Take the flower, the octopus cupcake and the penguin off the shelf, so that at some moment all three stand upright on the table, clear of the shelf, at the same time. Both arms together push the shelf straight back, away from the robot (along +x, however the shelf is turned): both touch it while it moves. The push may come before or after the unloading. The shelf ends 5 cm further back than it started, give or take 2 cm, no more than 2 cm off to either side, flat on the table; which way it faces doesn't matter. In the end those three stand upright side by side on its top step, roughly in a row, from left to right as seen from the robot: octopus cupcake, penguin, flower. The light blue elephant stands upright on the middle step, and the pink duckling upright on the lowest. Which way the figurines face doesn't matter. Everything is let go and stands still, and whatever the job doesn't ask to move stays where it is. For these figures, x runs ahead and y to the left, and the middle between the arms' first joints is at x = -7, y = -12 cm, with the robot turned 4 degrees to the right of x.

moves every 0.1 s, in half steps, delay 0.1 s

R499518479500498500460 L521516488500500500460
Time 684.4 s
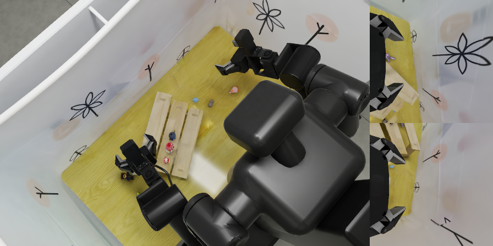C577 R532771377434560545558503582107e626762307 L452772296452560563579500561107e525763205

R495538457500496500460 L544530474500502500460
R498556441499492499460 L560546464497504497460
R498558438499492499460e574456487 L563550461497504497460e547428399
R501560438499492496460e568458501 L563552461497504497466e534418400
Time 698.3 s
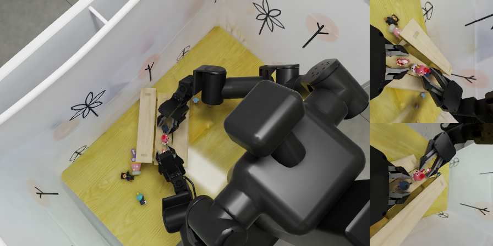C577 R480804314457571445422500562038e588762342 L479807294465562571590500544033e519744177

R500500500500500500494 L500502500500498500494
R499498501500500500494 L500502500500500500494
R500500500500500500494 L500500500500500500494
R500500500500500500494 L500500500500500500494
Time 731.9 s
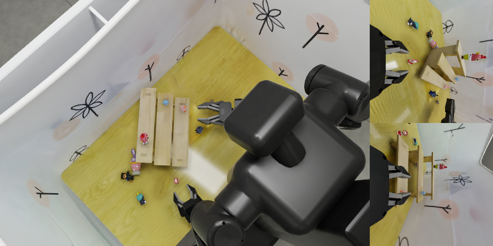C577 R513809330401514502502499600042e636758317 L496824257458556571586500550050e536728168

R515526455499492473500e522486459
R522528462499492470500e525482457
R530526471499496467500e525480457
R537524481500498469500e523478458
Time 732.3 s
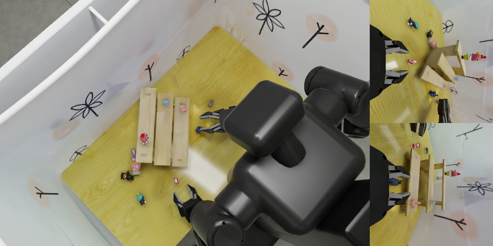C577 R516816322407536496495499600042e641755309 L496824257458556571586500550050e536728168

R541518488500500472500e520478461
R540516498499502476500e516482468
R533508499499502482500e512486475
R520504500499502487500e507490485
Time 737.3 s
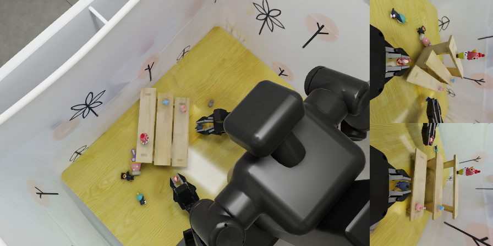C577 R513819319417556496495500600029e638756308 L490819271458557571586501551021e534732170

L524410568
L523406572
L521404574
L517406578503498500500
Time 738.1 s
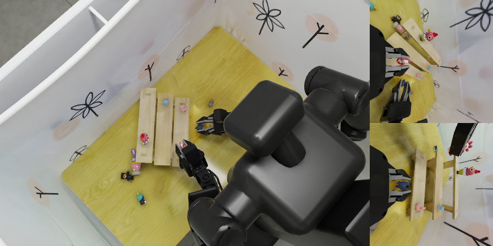C577 R513819319417556496495500600029e638756308 L495787300458559569586501551021e538743180

L454464578507500502500
L452478569
L465482545
L464490543e458532546
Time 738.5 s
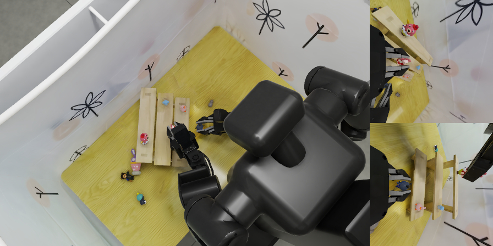C577 R513819319417556496495500600029e638756308 L488782313458557570586500551021e534758197

L455504549e448536556
L438500557
L460496539
L463498539
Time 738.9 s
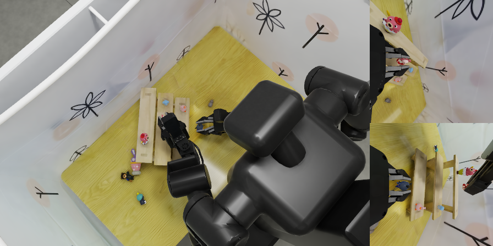C577 R513819319417556496495500600029e638756308 L480782322458557571586500551021e526764208

L455510546501498501500e450518546
L444508554e438516551
L457502536
L460508536
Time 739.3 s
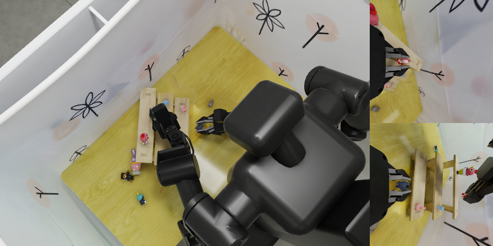C577 R513819319417556496495500600029e638756308 L472784330457556570585500552021e518767216

L455520543
L460516536e453502526
L476514521e459498506
L481522510
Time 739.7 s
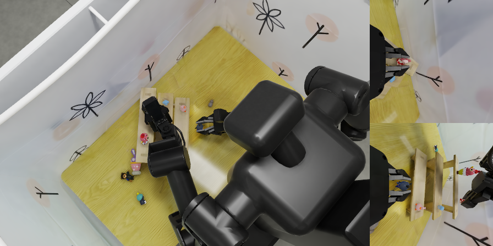C577 R513819319417556496495500600029e638756308 L465788337457556571585500553021e512767221

L490522504
L496514501
L499506501500500500517e485496496
L500502503500500500517e485498496
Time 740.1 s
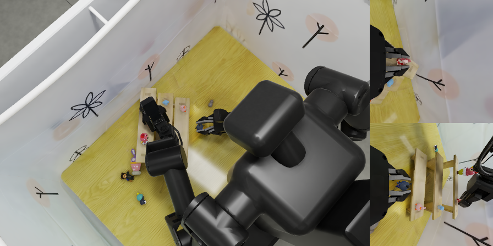C577 R513819319417556496495500600029e638756308 L463791338456556571585500553023e509767220

L497500503500500500512
hold
hold
hold
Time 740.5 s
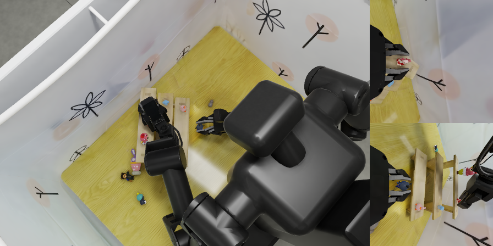C577 R513819319417556496495500600029e638756308 L463792338457556570585500553037e508767220

hold
L503490494
L507482487
L514470478
L519462471e496494476
L517458469e493494476
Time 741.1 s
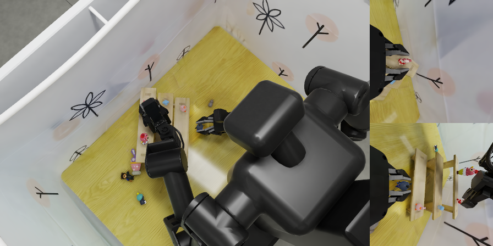C577 R513819319417556496495500600029e638756308 L465787335457556571585499553037e508767218

L515460469
L510476482
L503494494
hold
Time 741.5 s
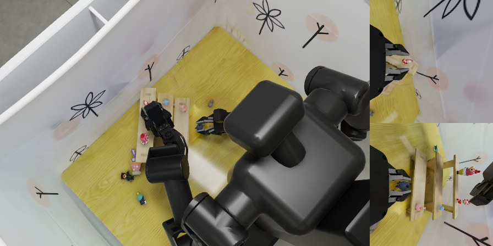C577 R513819319417556496495500600029e638756308 L467780331456556571585500553037e508766215

hold
L516500476
L530500454
R484480498 L538504438497498500500
R469460500500498500500 L538508433
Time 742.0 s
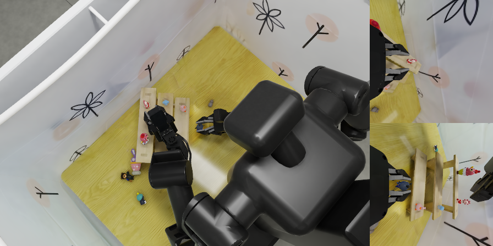C577 R513819319418557496495500600029e638757308 L471780325456556571585500553037e511764209

R456444498500496503500 L539506434496498499500
R453442501500494503500 L536510431494498497500
R449440499500494503500 L531512431
R445438501503494503500 L528514428494500497500
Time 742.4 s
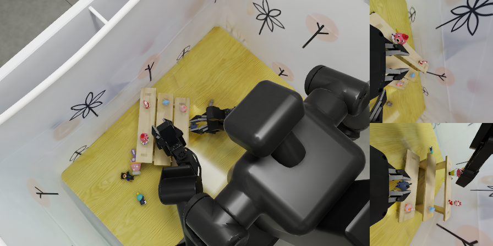C577 R506810319418557493493501600029e633759309 L477780312455557569584500555037e517758195

R465458498e474514528 L521512452
R460458499500496503500e468514533 L513512454497498497500
R456458501500492500500 L512514441e501438432
R439440500501492504500 L518522427494498497500e500424422
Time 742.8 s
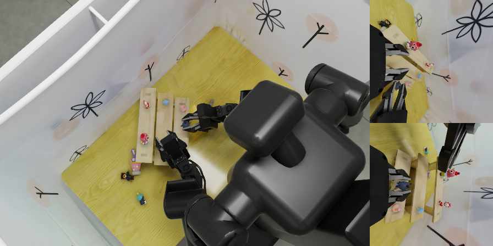C577 R498802318419558491489501599029e626763314 L480782302455558568583500556037e520750183

R460462502 L514518451493500498500
R458464499500494503500 L506518452
R449464499500492500500 L499518442499500499500
R435450502501494501500e424512543 L503532425494498497500
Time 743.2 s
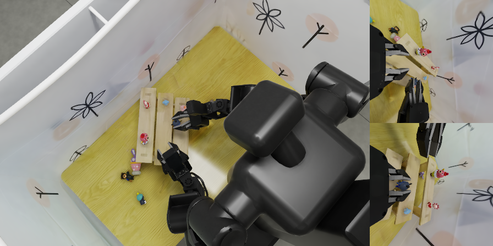C577 R489795318419557487485501599029e616766318 L482784291455559567583500556037e520738172

R458468502e453506537 L504524449494498497500
R455470505503496503500 L502522456494500497500
R445474501501494501500 L494518453
R429464499500492503500 L494526442
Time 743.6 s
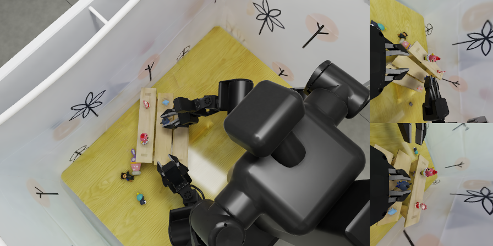C577 R479788318419557485482500598029e604767323 L481788281455561566582500557037e521727166

R456476501 L499520462
R452486502 L503510483
R438496499500496500500e440490533
R452492499e453488537 Le484498498
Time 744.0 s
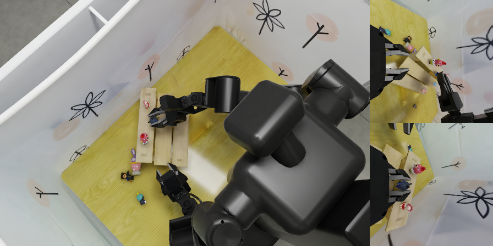C577 R468785318420557482479501598029e593767326 L480791275455562565582500557037e522721163

R476504510 Le484498498
R489520503
R494522503
R497512503e500494523
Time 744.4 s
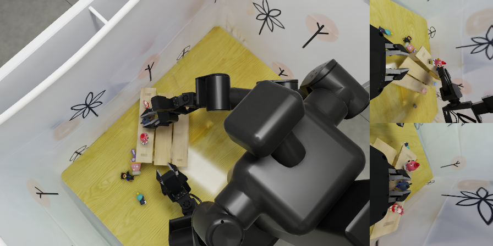C577 R462787318419556481478501598029e588766330 L480791275455562565582500557037e521721163

R499506501500500500517e500494523
R500502506503498500517
R500500503503498500513
hold
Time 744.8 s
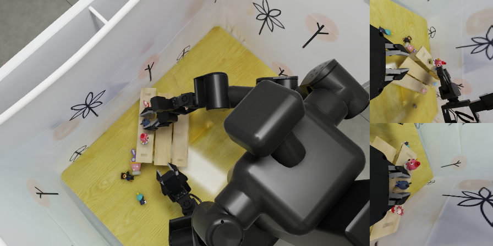C577 R462788318419556481478500597043e588765333 L481791275455562565582500557037e521721163

hold
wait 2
R507492502
R514482503
R523468506
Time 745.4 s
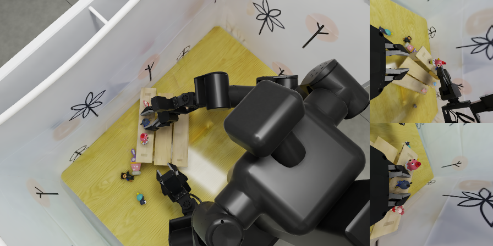C577 R463787318420557481477499597045e588765334 L481791275455562565582500557037e521721163

R531460509
R534456509 Le487500498
R532456508e517494523 Le486498500
R542468503e529496522
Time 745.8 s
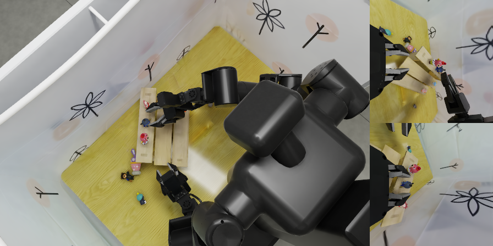C577 R469779319420557481477500597045e591765335 L480791275455562565582500557037e520721163

R547478508
R545490501
R527496499
R523496500
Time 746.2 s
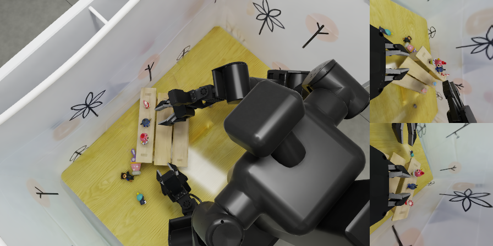C577 R477775320420556481477500597045e597765338 L481791275455562565582500557037e519721163

R523494500
R523494500
R520496500e518496510
R517496500e515494513 Le486498500
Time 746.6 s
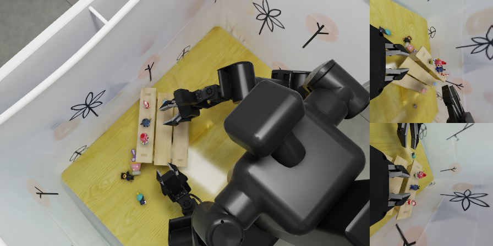C577 R481774319420557481477500597045e601764338 L481791275455562565582500557037e519721163

R513496504 Le484498498
R511494503
R513496502
R513496502
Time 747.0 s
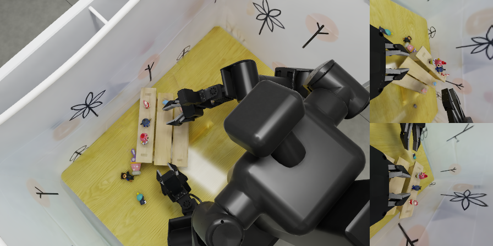C577 R484773319420556481477500597045e603764339 L481791275455562565582500557037e517720162

R508498500
hold
hold
hold
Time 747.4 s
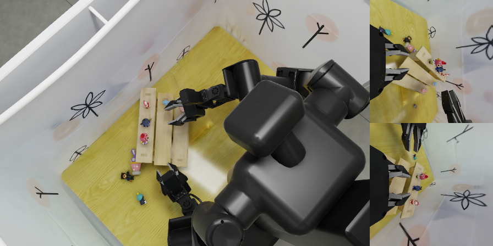C577 R485773319420556481477500597045e604764339 L481791275455562565582500557037e517720162

hold
hold
hold
hold
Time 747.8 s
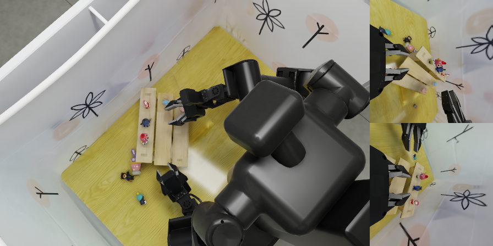C577 R485773319420557481477500597045e604764339 L481791275455562565582500557037e517720162

hold
hold
hold
hold
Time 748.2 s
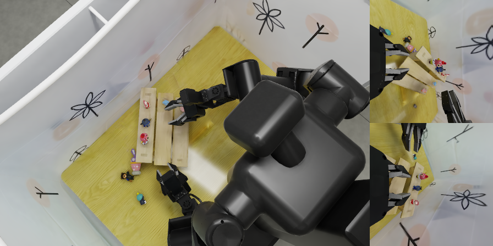C577 R485773319420557481477500597045e604764339 L481791275455562565582500557037e517720162

hold
hold
